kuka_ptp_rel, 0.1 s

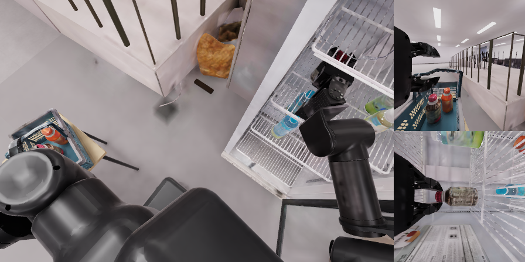R joints -58 -17 56 -82 119 -21 46, 729 -22 428, 97 11 -21, -12 99 -1, 36. L joints 94 19 16 -119 0 20 68, -119 610 272, 34 93 -16, -4 -15 -99, 59. Camera 123 51 937, 24 20 -95, 64 -77 0

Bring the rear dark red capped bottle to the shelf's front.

R: PTP_REL {A1 0.94, A2 -3.76, A3 0.32, A4 -4.23, A5 -1.40, A6 0.34, A7 0.92}
R: GRIP(0.0)
L: PTP_REL {A1 0.75, A2 -0.57, A3 -0.85, A4 -0.86, A5 -0.58, A6 0.05, A7 0.62}
L: GRIP(60.0)
